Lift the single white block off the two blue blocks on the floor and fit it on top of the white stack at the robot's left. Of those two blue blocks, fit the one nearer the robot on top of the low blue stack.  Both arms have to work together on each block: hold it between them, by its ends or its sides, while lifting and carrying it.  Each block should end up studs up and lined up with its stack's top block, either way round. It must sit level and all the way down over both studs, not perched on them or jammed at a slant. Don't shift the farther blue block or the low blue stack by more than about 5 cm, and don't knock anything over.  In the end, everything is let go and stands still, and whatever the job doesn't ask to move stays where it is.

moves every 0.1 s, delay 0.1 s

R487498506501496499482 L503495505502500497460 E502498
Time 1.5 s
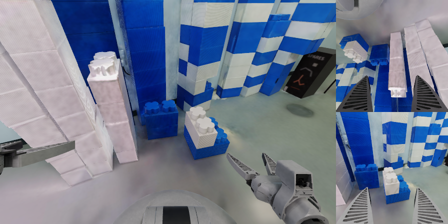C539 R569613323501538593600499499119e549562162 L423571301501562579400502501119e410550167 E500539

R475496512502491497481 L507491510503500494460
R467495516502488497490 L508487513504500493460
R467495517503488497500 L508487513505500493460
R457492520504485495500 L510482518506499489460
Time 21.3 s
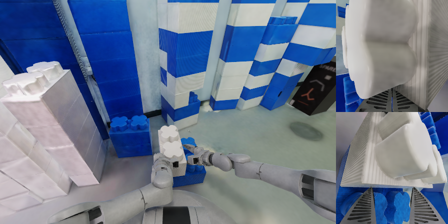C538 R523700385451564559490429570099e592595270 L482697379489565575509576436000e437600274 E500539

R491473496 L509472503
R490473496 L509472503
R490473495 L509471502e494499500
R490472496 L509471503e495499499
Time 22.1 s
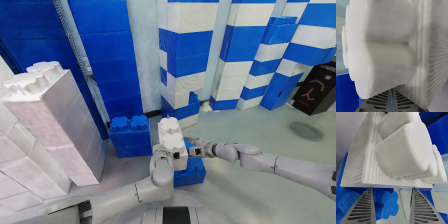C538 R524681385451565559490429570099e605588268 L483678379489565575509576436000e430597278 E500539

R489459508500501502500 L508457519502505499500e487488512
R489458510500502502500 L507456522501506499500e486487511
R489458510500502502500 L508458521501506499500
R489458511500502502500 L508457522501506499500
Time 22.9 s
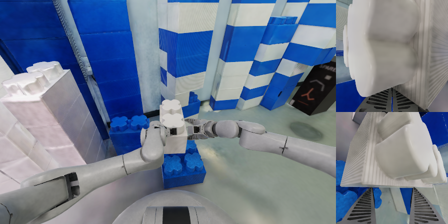C538 R524651395457564563498429571099e609581272 L482648393497565576504576435000e421585289 E500539

R488458510500501501500 L508458518501506500500
R487455512501502502500 L507454521502506500500
R487456510 L507455519501506500500
R487456509500501502500 L507456517501506500500e494482511
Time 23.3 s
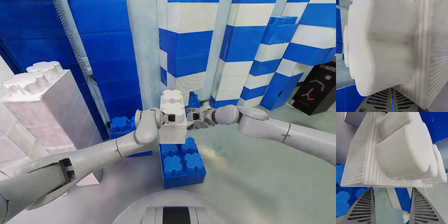C538 R524636400461565565501429571099e609577277 L482633400501565576501576435000e417577293 E500539

R488455509 L508455516501505500500e495481511
R487456508500500501500 L508457515501505501500
R487454508501500501500 L508455514501505500500
R486453508501500501500 L507454513501505500500
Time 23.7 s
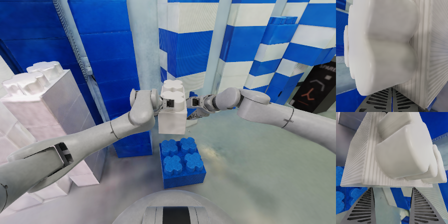C538 R524621405463565567504429571099e608573283 L482618407504565576499576435000e415569298 E500539

R487454506 L507455511501505501500
R487454506500499502500 L507455511501504501500e495463515
R487454505 L507455510501504500500e495459515
R486452505501499502500 L506451510501503500500
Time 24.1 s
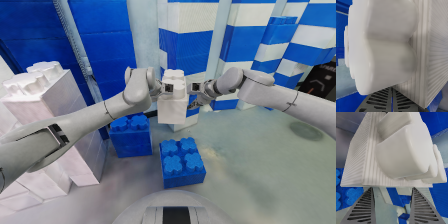C538 R524605408465565567506430571099e606567289 L482602411506565576497576435000e413559303 E500539

R486451505 L506451509502503500500
R487453504 L507455507501503500500
R488453503 L508456506501503500500e499459509
R488454502 L508456505e500454508
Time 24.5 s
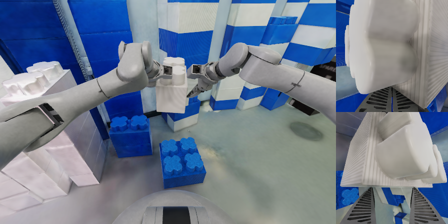C538 R524589411466565568507430571099e605561295 L482585415508564576496576436000e412546306 E500539

R486451502502498501500 L505451505
R486450502502498501500 L506451504
R488453501 L508455503
R489453502500497500500 L509455503e504458502
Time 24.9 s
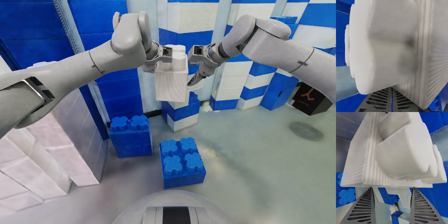C538 R523572414466564569508429570099e602552300 L482568418508564576497577436000e412531308 E500539

R489454501500497500500 L509456502e504454500
R486451502502497501500 L506451503
R486451502502497501500 L506452503
R488454501501497500500 L508456502
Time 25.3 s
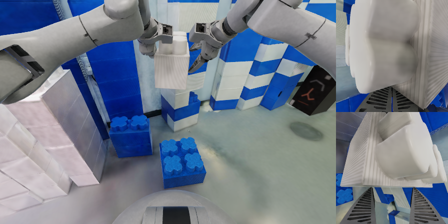C538 R523556416466564569509430570099e600543305 L482552420508564577497577436000e414517308 E500539

R489453501501497500500e493464508 L509456502e509461494
R489453501501497500500e494462506 L509456502e510458492
R489451501502497500500 L508453502501502501500
R489456500502497500500 L509459501501503501500
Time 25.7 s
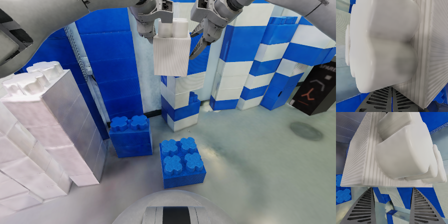C538 R523540417466565568509430571099e597531308 L482536421508564576497577436000e417504306 E500539

R489470499500497500500 L509473500500503501500
R489477498500497500500e497478500 L509480499e507477492
R489487497501497500500e500484498 L509490498e504482493
R489487496502496500500 L508490497
